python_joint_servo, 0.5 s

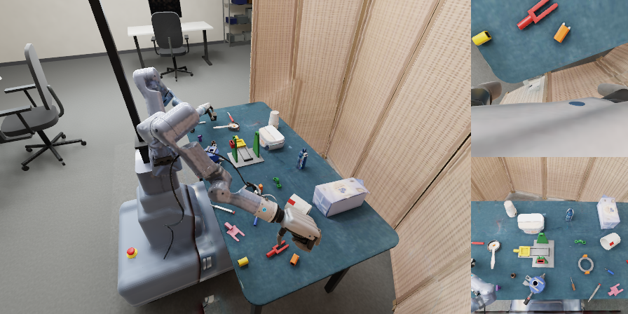R joints 25 -31 3 -91 -40 34 -19, 359 -647 216, 0 0 -100, 94 -33 0, 103, tips -14 79 134, -22 169 132, -28 82 82, -48 88 81, -64 89 70. L joints -16 -106 -43 -90 24 103 42, 355 472 60, 50 -8 -86, 32 94 10, 46, tips -16 101 114, -2 140 136, 8 89 66, 27 85 67, 45 85 61. Camera 66 -923 873, 24 73 -65, 95 -32 -1
right.servo_j([0.444, -0.547, 0.053, -1.595, -0.706, 0.590, -0.338])
right.gripper.move(0.103)
right.move_thumb(-0.014, 0.079, 0.134)
right.move_index(-0.022, 0.169, 0.132)
right.move_middle(-0.028, 0.082, 0.082)
right.move_ring(-0.048, 0.088, 0.081)
right.move_little(-0.064, 0.089, 0.070)
left.servo_j([-0.280, -1.843, -0.748, -1.567, 0.425, 1.794, 0.733])
left.gripper.move(0.046)
left.move_thumb(-0.016, 0.101, 0.114)
left.move_index(-0.002, 0.140, 0.136)
left.move_middle(0.008, 0.089, 0.066)
left.move_ring(0.027, 0.085, 0.067)
left.move_little(0.045, 0.085, 0.061)

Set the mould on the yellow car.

left.servo_j([-0.268, -1.704, -0.629, -1.843, 0.491, 1.749, 0.806])
left.gripper.move(0.000)
left.move_index(-0.002, 0.141, 0.136)
